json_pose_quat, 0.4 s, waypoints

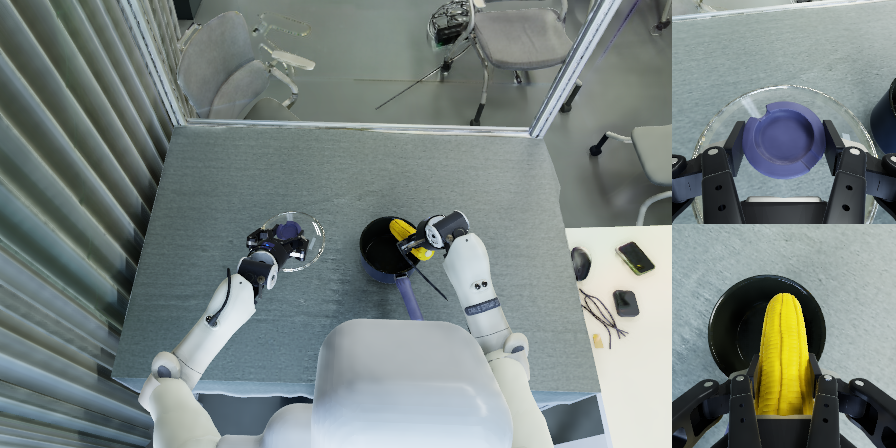R 529 -134 169, 35 21 -91, 53 -85 0, 46. L 535 165 183, 78 -23 -58, -25 -97 4, 62. Camera -16 34 1227, 48 2 -88, 3 -100 0
{"right": {"position": [0.529, -0.134, 0.169], "rotation": [0.055, -0.941, -0.268, -0.202], "gripper": 0.046}, "left": {"position": [0.535, 0.165, 0.183], "rotation": [0.074, 0.882, -0.105, 0.453], "gripper": 0.062}}

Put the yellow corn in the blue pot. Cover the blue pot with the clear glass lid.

{"right": {"position": [0.538, -0.100, 0.166], "rotation": [0.063, -0.932, -0.305, -0.184], "gripper": 0.001}, "left": {"position": [0.536, 0.170, 0.189], "rotation": [0.064, 0.881, -0.115, 0.455], "gripper": 0.020}}
